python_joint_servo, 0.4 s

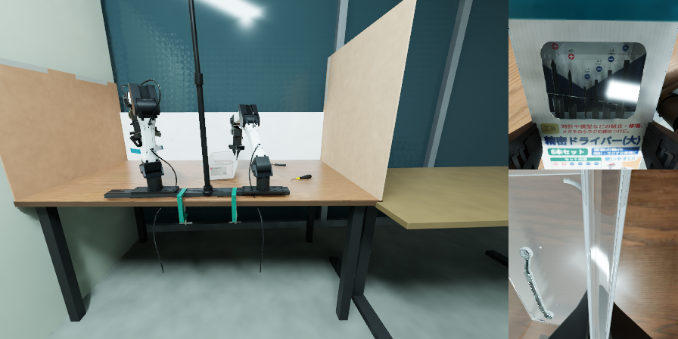R joints 19 132 117 -78 -6 19, 412 -97 91, -6 8 -99, -2 -100 -8, 6. L joints 35 77 72 -85 4 69, 175 364 199, 5 -4 -100, -54 -84 1, 74. Camera -893 -193 369, 97 -2 -26, -2 -100 0
right.servo_j([0.331, 2.304, 2.043, -1.353, -0.100, 0.333])
right.gripper.move(0.006)
left.servo_j([0.607, 1.339, 1.261, -1.484, 0.064, 1.206])
left.gripper.move(0.074)

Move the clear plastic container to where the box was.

right.servo_j([0.318, 2.299, 1.967, -1.322, -0.155, 0.225])
right.gripper.move(0.000)
left.gripper.move(0.055)
